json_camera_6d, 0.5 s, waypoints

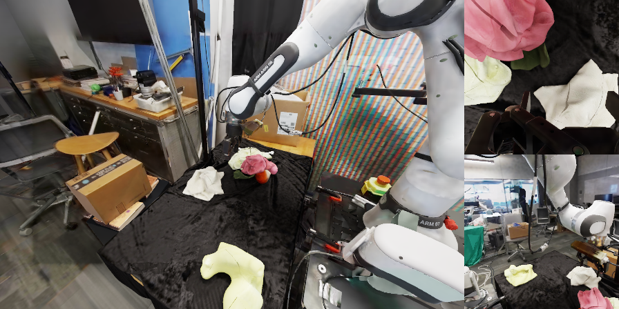R -1 9 796, -9 88 46, -42 39 -82, 88. Camera 616, 2 -82 -57
{"arm": {"position": [-0.001, 0.009, 0.796], "rotation": [0.902, 0.267, -0.340, -0.424, 0.387, -0.819], "gripper": 0.088}}

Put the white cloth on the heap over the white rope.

{"arm": {"position": [-0.077, 0.039, 0.801], "rotation": [0.582, 0.467, -0.665, -0.782, 0.097, -0.616], "gripper": 0.088}}
